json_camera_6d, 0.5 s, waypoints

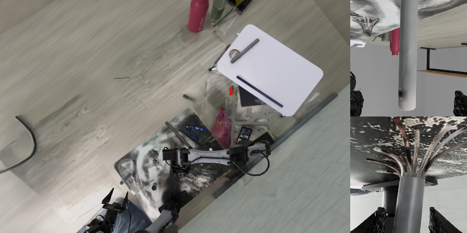R 33 336 969, 0 82 57, 100 3 -5, 40. L -294 404 895, 22 -83 51, -97 -24 3, 78. Camera 1330, 0 -7 -100
{"right": {"position": [0.033, 0.336, 0.969], "rotation": [0.059, -0.570, 0.819, 0.998, 0.033, -0.049], "gripper": 0.040}, "left": {"position": [-0.294, 0.404, 0.895], "rotation": [-0.100, 0.504, 0.858, -0.970, -0.242, 0.029], "gripper": 0.078}}

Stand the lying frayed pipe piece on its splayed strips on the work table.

{"right": {"position": [0.032, 0.336, 0.969], "rotation": [0.061, -0.567, 0.822, 0.998, 0.035, -0.049], "gripper": 0.078}, "left": {"position": [-0.294, 0.404, 0.895], "rotation": [-0.100, 0.504, 0.858, -0.970, -0.242, 0.029], "gripper": 0.078}}
